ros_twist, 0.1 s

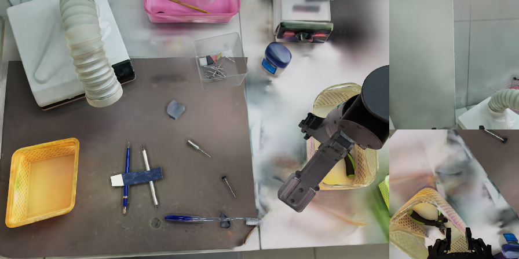R 334 -283 106, 10 -4 -99, 64 77 3, 24. L 464 340 239, 93 -24 -29, -25 -97 0, 71. Camera 156 -12 856, 26 -7 -96, -5 -100 6

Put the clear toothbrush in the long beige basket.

right_twist: {linear: {x: -0.034, y: 0.073, z: 0.002}, angular: {x: 0.04, y: 0.06, z: -0.20}}
right_gripper: {position: 0.024}
left_twist: {linear: {x: 0.000, y: 0.000, z: 0.000}, angular: {x: 0.00, y: 0.00, z: 0.00}}
left_gripper: {position: 0.071}
